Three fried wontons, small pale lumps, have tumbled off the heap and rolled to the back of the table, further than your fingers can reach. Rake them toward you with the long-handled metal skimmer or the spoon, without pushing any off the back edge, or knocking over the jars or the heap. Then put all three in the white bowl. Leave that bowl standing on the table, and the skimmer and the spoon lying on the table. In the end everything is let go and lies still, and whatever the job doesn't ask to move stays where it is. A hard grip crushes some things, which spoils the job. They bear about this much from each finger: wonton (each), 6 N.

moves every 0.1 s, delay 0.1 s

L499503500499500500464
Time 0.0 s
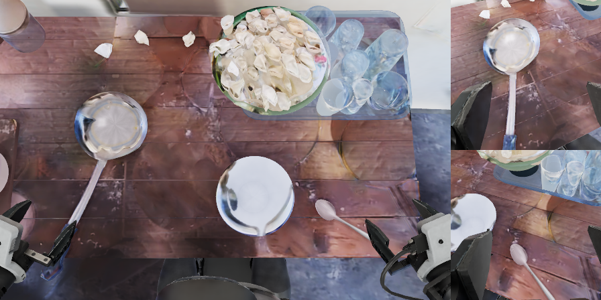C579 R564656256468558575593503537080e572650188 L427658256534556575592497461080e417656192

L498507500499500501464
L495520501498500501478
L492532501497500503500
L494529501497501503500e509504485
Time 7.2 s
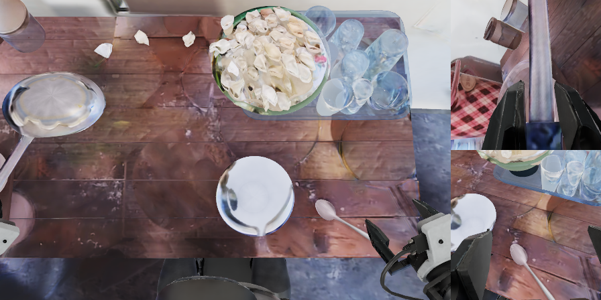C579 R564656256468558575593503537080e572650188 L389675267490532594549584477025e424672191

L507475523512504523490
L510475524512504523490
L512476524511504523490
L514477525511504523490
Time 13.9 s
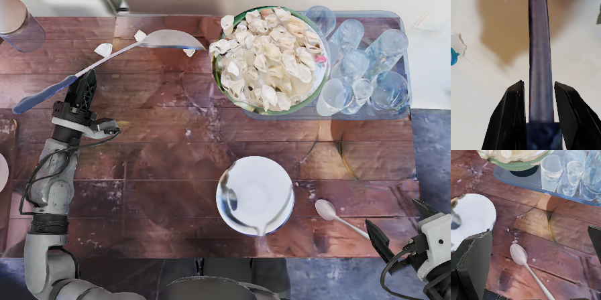C579 R564656256468558575593503537080e572650188 L434667319531489595426560531025e420670228

L487501468501505499490
L486501468501505499490
L486499468502504499490
L484497468502504499490
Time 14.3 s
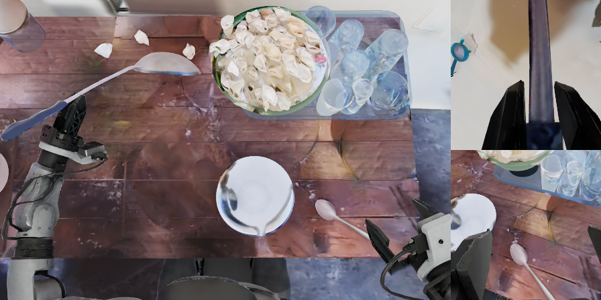C579 R564656256468558575593503537080e572650188 L429669307536489592429561535024e417667218

L484497468502504499490
L482497468502504499490
L483498468501504499490
L482499468501504500490
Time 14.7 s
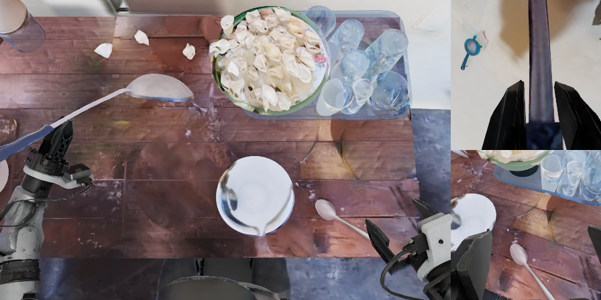C579 R564656256468558575593503537080e572650188 L425668296542487590432561541024e415664209

L482500468501503500490
L480501468500503500490
L480502468500503499490
L479503468500503499490
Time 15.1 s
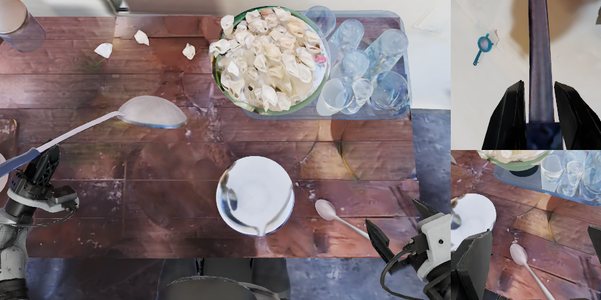C579 R564656256468558575593503537080e572650188 L420668285547485587434560546024e415660203

L479504467499503499490e500488488
L478506466498503500490e500488489
L483505477
L487494486
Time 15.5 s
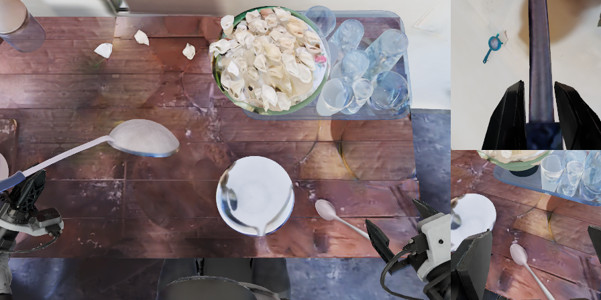C579 R564656256468558575593503537080e572650188 L415668276552484584437560550024e415657200

L489488490498499499490
L493476497
L496466505
L497477504
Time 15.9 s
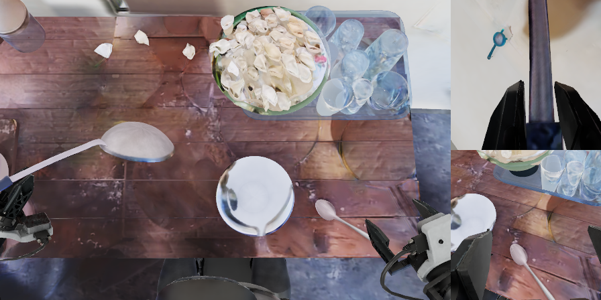C579 R564656256468558575593503537080e572650188 L414660274553484583438559551024e415654199

L495490501498498499490
L493501498498497499490
L492504497497497500490
L492505497497497500490
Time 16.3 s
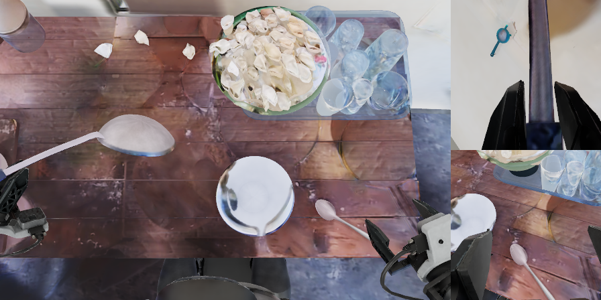C579 R564656256468558575593503537080e572650188 L415656275553483583438559552024e415651199

L492505497497497499490
L494504498498498499490
L496502498
L498502499
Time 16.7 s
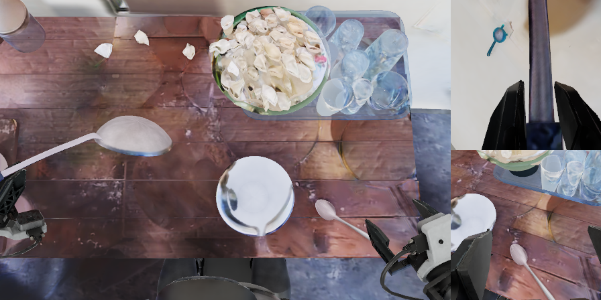C579 R564656256468558575593503537080e572650188 L413657275552485584437560549024e415651199

hold
hold
hold
L497498504500498500490
L494497508500496501490
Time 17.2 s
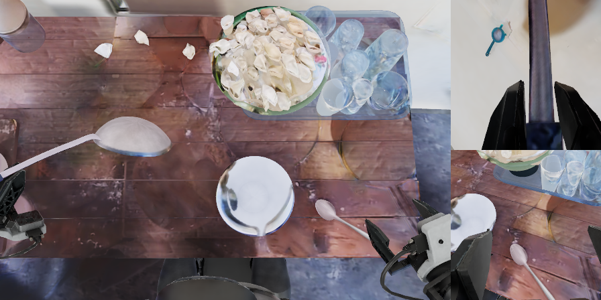C579 R564656256468558575593503537080e572650188 L413657275551485585437561549024e415651199

L489495516502491503490
L486494521505487505490
L491496527508484507490
L497500531509483509490
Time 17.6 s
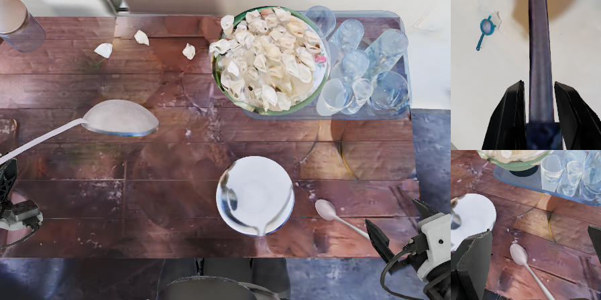C579 R564656256468558575593503537080e572650188 L408655282539483590428555542024e414653201

L511503533510487511490
L518506534510489513490
L520508527507493512490
L525509524506497511490
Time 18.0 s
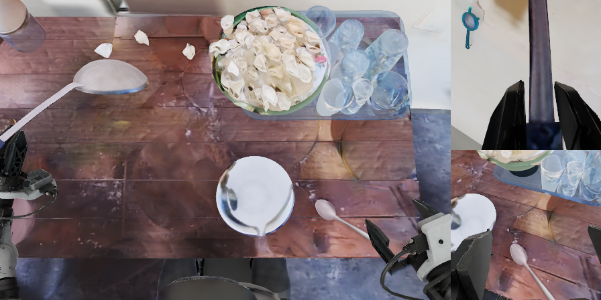C579 R564656256468558575593503537080e572650188 L412655293529474592417541538024e414659207

L530511524506500511490
L534510525508501512490
L536513524507503512490
L537515522506505512490
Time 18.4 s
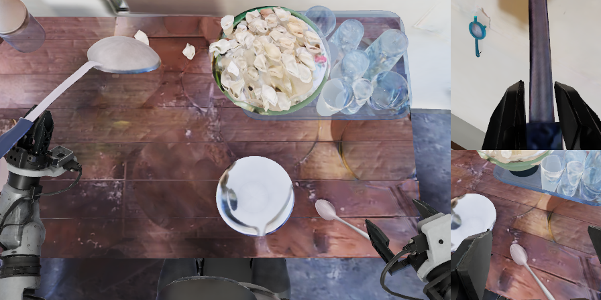C579 R564656256468558575593503537080e572650188 L421657301531469590414531541024e415664214

L538514521507507511490
L537514522506508510490
L536514523506510509490e515511535
L532513521505509508490e514505533
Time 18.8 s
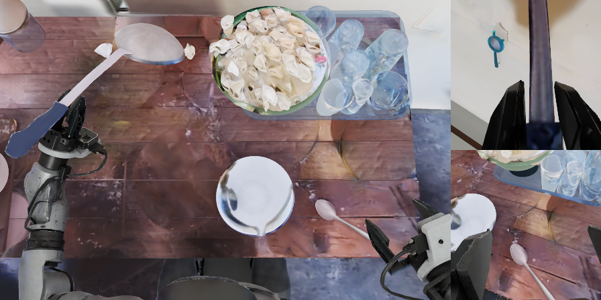C579 R564656256468558575593503537080e572650188 L435662310543464583416519551024e421673225

L525518515503506506490
L521523510501504504490
L519520504502503503490
L518515500503502503490
